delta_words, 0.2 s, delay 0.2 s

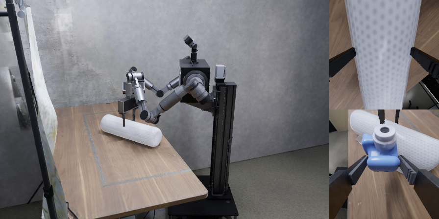R -219 664 1948, 6 62 -78, -100 0 -7, 49. L -233 728 1745, -5 100 5, 55 -1 83, 89. Base. Head 0 46. Camera 841, 0 34 94, 100 0 0

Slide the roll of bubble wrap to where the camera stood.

R right 8 down 3 near 17 close 42 L left 13 near 19 tipaway 0 close 8
